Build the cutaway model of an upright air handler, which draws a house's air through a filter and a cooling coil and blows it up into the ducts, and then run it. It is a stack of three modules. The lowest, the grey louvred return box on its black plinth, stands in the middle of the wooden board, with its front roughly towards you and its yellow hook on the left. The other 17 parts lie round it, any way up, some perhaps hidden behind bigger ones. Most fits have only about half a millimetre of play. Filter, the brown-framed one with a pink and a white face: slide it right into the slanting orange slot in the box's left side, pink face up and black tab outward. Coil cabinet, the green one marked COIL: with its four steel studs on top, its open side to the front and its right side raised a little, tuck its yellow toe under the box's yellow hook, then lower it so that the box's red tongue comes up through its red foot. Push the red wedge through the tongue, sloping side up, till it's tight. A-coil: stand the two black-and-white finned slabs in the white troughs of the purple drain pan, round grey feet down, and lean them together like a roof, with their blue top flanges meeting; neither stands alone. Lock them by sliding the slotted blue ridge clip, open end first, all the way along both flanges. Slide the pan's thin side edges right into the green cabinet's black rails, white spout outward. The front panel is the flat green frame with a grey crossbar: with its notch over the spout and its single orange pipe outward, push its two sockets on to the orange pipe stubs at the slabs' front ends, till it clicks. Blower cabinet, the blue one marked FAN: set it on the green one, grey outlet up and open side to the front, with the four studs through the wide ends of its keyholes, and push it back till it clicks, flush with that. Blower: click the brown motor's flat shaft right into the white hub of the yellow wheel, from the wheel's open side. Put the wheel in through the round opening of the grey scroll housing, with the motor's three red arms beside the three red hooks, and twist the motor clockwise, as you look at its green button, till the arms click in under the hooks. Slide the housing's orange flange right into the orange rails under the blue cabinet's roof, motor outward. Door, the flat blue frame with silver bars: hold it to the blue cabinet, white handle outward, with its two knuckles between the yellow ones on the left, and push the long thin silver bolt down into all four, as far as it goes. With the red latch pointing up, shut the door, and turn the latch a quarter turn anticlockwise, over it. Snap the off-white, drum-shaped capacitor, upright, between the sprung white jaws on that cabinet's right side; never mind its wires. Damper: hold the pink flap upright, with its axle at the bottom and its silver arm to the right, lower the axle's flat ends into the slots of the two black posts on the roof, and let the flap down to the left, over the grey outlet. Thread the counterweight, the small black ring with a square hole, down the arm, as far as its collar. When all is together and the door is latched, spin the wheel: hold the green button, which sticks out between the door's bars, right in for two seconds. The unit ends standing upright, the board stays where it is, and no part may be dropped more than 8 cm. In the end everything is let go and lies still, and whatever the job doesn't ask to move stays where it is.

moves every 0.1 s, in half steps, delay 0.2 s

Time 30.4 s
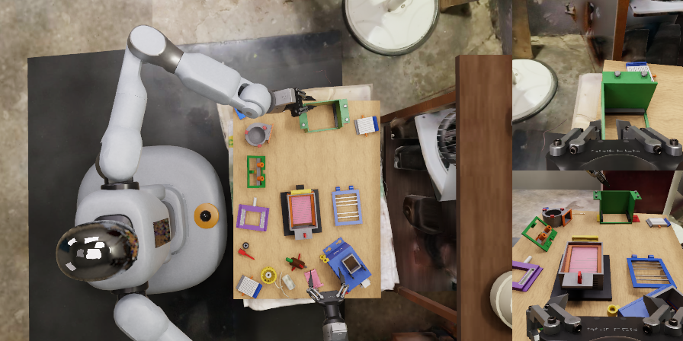C589 R564958174492554584600500510092e483896096 L559966311570571507512497401019e424898343

R501502496 L503512505
L502510502
L502506502
L500504498
